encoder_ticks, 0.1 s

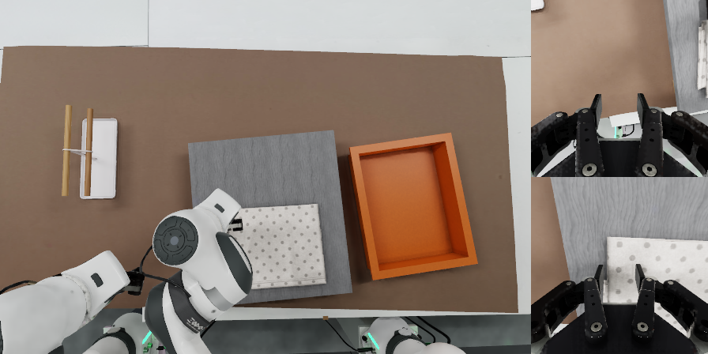R joints -76 -37 118 -95 33 109 29, 369 110 117, -2 -4 -100, 11 -99 4, 45. L joints -20 -48 -9 -148 -6 101 -10, 279 292 239, 0 0 -100, -16 -99 0, 44. Camera 433 -1 884, 9 -1 -100, 1 -100 1
1179,1627,3385,972,2421,3287,2377,45,1824,1502,1943,361,1975,3202,1938,44

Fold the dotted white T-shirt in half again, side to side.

1161,1622,3388,1001,2436,3284,2388,44,1824,1502,1943,361,1975,3202,1938,44
